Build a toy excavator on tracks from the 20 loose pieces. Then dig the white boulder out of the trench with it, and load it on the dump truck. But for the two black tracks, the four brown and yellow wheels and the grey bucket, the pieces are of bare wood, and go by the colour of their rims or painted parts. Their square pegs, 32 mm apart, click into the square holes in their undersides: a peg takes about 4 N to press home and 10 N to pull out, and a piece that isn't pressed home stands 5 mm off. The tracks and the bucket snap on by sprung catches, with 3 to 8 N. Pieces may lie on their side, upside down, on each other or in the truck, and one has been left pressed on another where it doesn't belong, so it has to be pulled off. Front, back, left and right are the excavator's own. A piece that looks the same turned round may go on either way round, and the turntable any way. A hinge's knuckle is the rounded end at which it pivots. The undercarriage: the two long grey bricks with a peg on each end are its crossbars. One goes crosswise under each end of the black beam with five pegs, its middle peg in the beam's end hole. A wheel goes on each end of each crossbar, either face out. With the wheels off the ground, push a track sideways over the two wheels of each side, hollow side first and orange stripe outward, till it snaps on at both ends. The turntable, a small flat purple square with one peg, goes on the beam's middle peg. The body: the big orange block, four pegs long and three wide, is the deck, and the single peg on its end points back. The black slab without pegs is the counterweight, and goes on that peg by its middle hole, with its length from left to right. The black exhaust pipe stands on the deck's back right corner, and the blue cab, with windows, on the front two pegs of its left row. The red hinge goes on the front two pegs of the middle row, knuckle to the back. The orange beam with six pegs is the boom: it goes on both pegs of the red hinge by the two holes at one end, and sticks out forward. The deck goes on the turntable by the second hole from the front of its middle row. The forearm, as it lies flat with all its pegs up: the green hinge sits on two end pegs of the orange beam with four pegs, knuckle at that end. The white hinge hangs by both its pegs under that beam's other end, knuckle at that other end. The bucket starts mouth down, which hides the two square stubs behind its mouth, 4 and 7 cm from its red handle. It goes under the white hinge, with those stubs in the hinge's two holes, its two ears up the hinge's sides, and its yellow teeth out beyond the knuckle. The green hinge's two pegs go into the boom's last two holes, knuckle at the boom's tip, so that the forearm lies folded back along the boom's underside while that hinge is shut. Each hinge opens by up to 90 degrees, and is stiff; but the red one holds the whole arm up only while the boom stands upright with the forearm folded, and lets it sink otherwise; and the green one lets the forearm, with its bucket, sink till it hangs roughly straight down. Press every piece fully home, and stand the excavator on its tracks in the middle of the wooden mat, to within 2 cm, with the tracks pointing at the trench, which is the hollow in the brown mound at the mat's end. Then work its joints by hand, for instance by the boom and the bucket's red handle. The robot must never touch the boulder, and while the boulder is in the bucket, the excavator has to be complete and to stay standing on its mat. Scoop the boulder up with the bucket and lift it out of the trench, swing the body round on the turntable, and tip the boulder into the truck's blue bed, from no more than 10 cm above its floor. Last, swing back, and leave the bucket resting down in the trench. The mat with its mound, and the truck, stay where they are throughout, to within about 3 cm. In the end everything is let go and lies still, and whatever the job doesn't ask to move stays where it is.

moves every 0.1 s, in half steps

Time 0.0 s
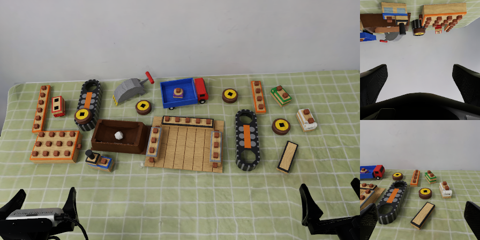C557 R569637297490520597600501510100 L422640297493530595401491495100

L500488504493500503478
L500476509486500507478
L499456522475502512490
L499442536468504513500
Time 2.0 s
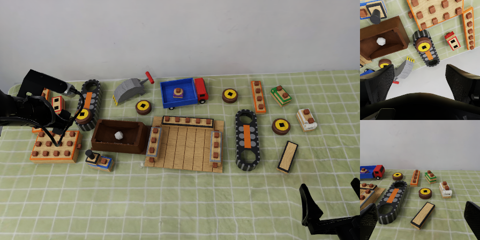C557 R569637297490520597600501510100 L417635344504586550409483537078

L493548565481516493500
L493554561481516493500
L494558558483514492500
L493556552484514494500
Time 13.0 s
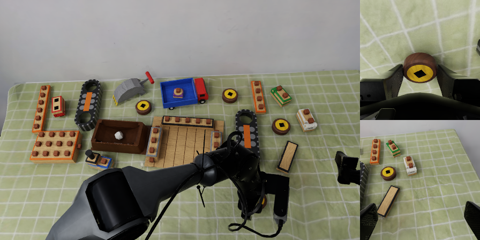C557 R589632308510564577599500487100 L542678300533594490531499595051

L500500500500502500516
L500500500500502500516
L500500500500500500510
hold
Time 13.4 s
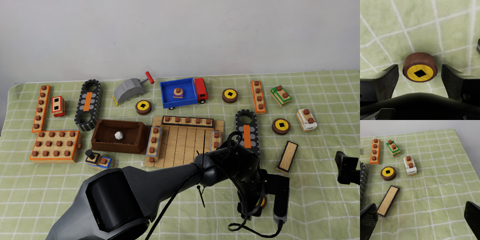C557 R589632308510564577599500487100 L542678299534594490531499595065

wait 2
L494484501
L486468502
L472448520500494500500
L461430540500488500500
L454438563499478503524
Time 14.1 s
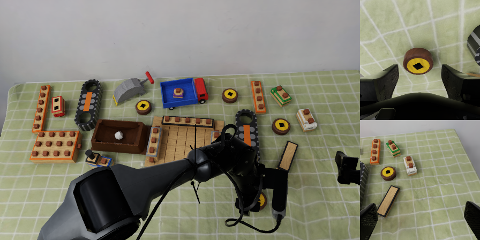C557 R589632308510564577599500487100 L539672302535593491528499596071

L452454577499472503524
L453464584502470504511
L453466584501468502500
L451464585503468501500
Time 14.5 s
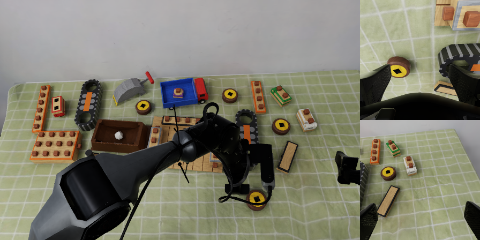C557 R589632308510564577599500487100 L532668314534594495512501599089

L450462583503468501500
L448462582503470501500
L444462579503470501500
L443462577503468501500
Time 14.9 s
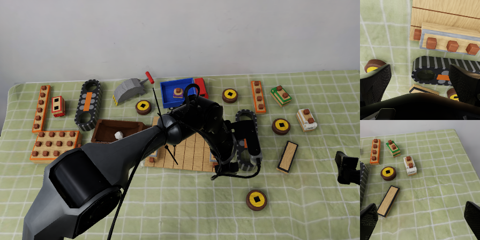C557 R589632308510564577599500487100 L524664327534594501495501600089

L440462574503468501500
L437462573501468502500
L436464572501468502500
L433464569504468503500
